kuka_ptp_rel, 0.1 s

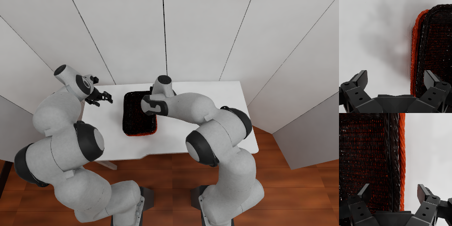R joints 24 24 8 -116 17 145 -33, 522 101 126, -2 25 -97, 8 -97 -25, 69. L joints 16 9 4 -119 -18 122 -18, 530 395 217, 1 -27 -96, 7 -96 27, 85. Camera 8 -12 1117, 44 1 -90, -1 -100 -2

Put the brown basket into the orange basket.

R: PTP_REL {A1 -0.37, A2 -1.68, A3 -0.05, A4 0.08, A5 -0.29, A6 -1.65, A7 0.24}
R: GRIP(80.3)
L: GRIP(84.9)
